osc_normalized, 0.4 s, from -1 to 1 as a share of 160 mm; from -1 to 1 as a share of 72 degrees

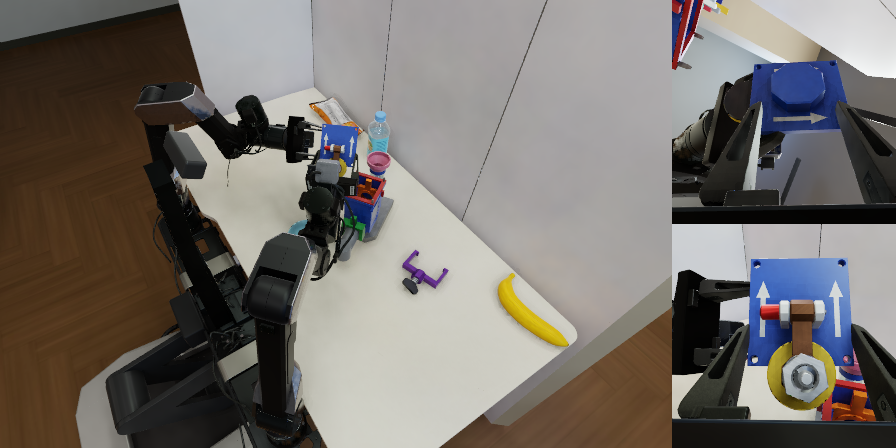R 341 4 253, 64 73 23, 75 -66 0, 80. L 339 66 252, 54 -82 18, 38 44 82, 58. Camera -15 -563 831, 34 54 -77, 85 -53 0

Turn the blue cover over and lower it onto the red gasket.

[0.000, 0.000, 0.000, 0.000, 0.000, 0.000, 0.20, 0.004, -0.033, 0.009, -0.014, 0.011, -0.014, -0.21]
